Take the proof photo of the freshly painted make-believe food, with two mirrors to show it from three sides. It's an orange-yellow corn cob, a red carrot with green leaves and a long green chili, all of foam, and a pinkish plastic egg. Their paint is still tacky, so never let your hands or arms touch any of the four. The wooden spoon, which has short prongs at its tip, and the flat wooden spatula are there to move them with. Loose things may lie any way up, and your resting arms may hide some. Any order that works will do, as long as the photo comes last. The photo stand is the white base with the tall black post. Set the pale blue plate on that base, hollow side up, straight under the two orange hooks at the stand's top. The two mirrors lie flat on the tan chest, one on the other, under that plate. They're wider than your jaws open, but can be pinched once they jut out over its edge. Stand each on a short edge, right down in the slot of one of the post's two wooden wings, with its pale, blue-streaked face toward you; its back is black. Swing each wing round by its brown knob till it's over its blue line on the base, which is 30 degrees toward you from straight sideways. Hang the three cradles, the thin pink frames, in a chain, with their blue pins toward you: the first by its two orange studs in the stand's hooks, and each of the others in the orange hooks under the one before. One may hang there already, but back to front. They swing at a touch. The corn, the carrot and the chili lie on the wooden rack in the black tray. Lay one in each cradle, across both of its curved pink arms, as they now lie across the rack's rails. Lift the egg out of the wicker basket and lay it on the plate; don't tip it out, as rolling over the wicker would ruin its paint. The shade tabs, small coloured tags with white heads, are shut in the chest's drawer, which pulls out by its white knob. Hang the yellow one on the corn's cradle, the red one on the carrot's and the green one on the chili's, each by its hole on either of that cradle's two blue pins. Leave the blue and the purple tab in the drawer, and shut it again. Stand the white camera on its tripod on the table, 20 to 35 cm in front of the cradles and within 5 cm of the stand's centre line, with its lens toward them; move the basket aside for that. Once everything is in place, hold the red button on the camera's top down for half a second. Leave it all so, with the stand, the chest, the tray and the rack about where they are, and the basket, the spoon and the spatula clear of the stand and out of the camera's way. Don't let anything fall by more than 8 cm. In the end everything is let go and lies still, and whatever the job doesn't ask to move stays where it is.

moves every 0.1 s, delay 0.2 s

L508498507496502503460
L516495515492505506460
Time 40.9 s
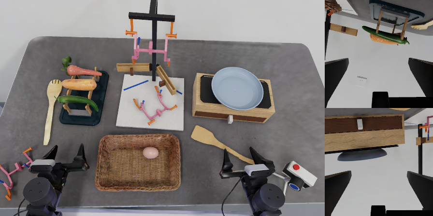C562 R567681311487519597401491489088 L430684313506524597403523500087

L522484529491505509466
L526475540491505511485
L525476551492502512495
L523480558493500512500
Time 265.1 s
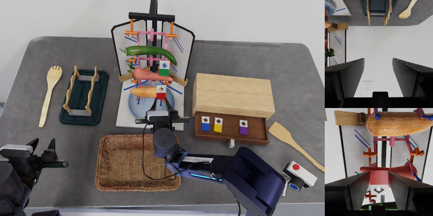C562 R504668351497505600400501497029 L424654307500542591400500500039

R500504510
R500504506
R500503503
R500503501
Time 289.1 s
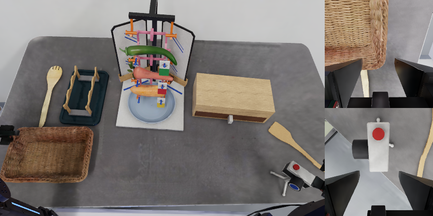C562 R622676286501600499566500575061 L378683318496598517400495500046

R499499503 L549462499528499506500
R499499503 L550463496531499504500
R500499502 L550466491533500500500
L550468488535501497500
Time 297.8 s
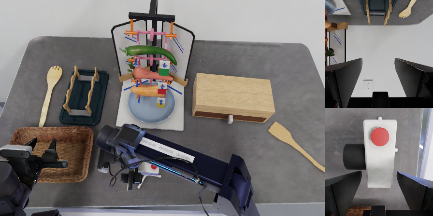C562 R484688296499600500495500400055 L424654307500542591400500500046

R501488499
R501476500
R505469499501503502500
R510468498501506503500
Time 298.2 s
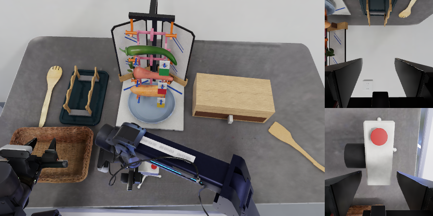C562 R483683296498600500494500400055 L424654307500542591400500500046

R521470498502515510500
R529472500503523517500
R527484502504524518460
R518495504504521517460
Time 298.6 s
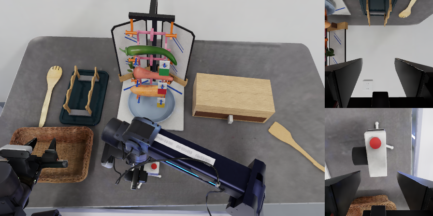C562 R490674295492600502484501401055 L424654307500542591400500500046

R507508503503513511460
R500514503502507507478
R496510503501503503495
R497501503
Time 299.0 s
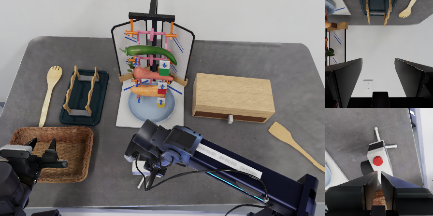C562 R498674295478597509463500407003 L424654307500542591400500500046

R497497503
R498498502
R498498502
R498498502
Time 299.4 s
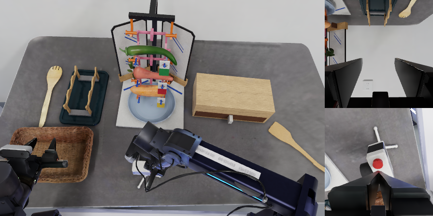C562 R498675295477597509461499408000 L424654307500542591400500500046

R498499501
R499499501
hold
hold
hold
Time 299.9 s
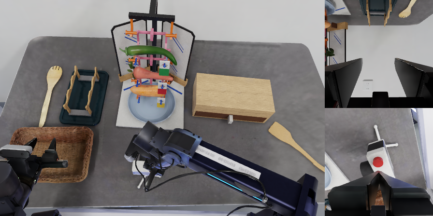C562 R497675295476597510461499408000 L424654307500542591400500500046

R503505500
R506509500
R505511501
R502510501
R500510501
R500510500
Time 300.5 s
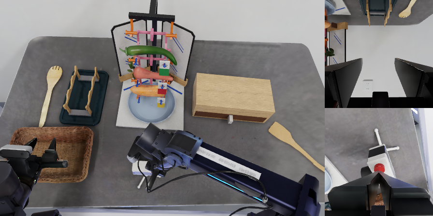C562 R498679295476597510460499408000 L424654307500542591400500500046

R500507500
R500505500
R500505500
R501505499
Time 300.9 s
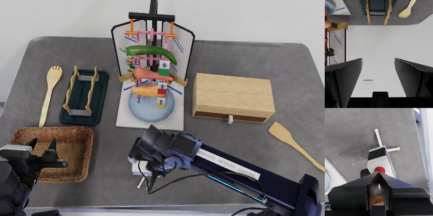C562 R498680296475596511460500408000 L424654307500542591400500500046

R501505499
R501504499
R501504499
R501505499
R501505499
R501504499
R501504499
R501505499
R501504499
R501504499
R502492499
R502480499
R504469500500500500500
R507465501
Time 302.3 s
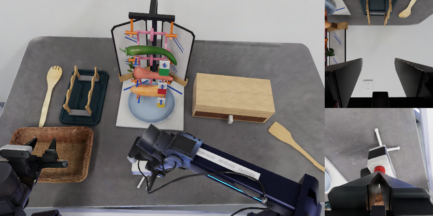C562 R498677296475596510460499408000 L424654307500542591400500500046

R521468510503507503540
R533471519505512507540
R548475526509519510540
R555478530511523513529
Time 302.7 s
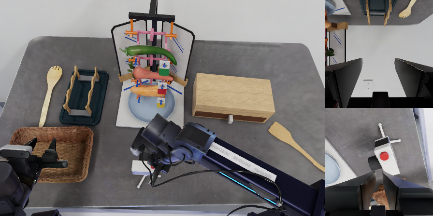C562 R504665300471594516453500412031 L424654307500542591400500500046

R561479528514526514516
R563480526516527515505
R565483518518528514500
R566485513519529513500
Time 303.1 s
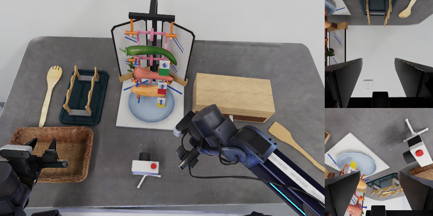C562 R525659308465586537430503428059 L424654307500542591400500500046

R568488506521530512500
R570490502523531512500
R564493497524529510500
R557495494523527508500
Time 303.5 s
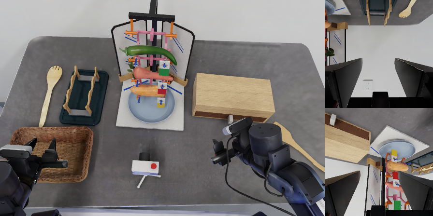C562 R555655311476565572406503466060 L424654307500542591400500500046

R542496494519521505500
R531496495515516504500
R516495497509508502500
R506495499504503501500
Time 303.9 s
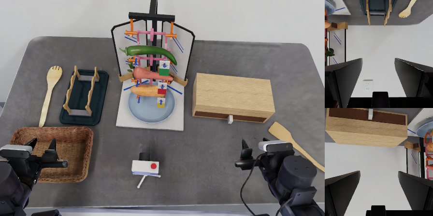C562 R572655308497545589400501496060 L424654307500542591400500500046

R499496500
R499496500
R500496500
R500496500
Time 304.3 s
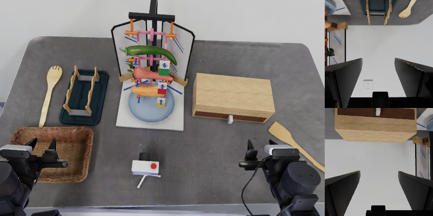C562 R574655308499543590400501498060 L424654307500542591400500500046

R500496500
R500497500
hold
hold
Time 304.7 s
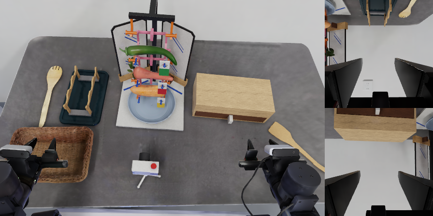C562 R574654308499542591400500498060 L424654307500542591400500500046

hold
hold
hold
hold
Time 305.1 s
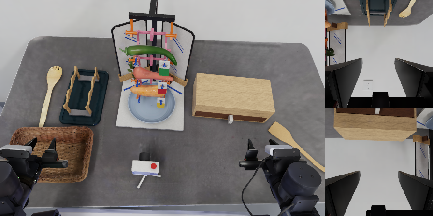C562 R574654308499542591400500498060 L424654307500542591400500500046

hold
hold
hold
hold
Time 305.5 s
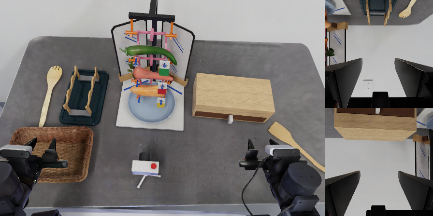C562 R574654308499542591400500499060 L424654307500542591400500500046

hold
hold
hold
hold
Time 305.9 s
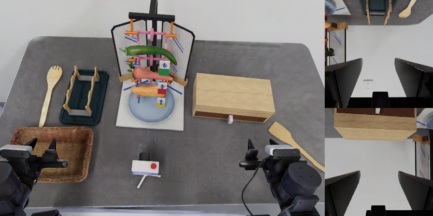C562 R574654308499542591400500499060 L424654307500542591400500500046

done
